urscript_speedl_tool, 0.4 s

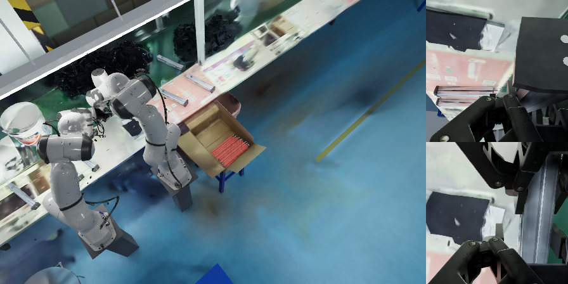R -622 1538 1020, -4 100 -5, -78 1 63, 55. L -653 1540 996, 45 70 56, -78 0 63, 32. Camera 1675, 1 89 46, 100 -1 0

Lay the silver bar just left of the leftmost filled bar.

speedl(in_tool([-0.001, 0.001, -0.002, 0.00, 0.00, 0.00]), a=5) # right
rq_move(126) # right
speedl(in_tool([0.001, -0.003, 0.001, 0.00, 0.00, 0.01]), a=5) # left
rq_move(254) # left
